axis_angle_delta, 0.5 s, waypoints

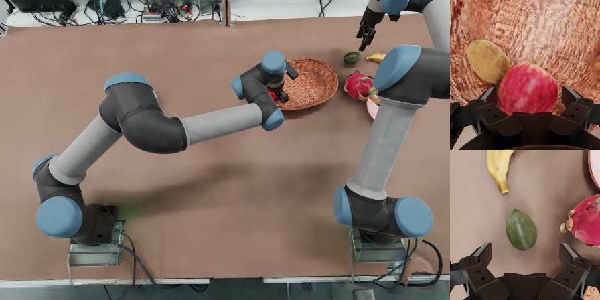R 749 -554 120, -21 3 -98, -97 15 21, 85. L 539 -181 61, 21 -16 -96, -80 -60 -7, 85. Camera -101 4 1053, 36 3 -93, 0 -100 -3

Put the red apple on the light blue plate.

right position: 0.0 0.0 0.0; gripper: 8.5
left position: 0.3 -0.1 -0.3; rotation: -0.96 -0.21 0.20 0.3; gripper: 8.5
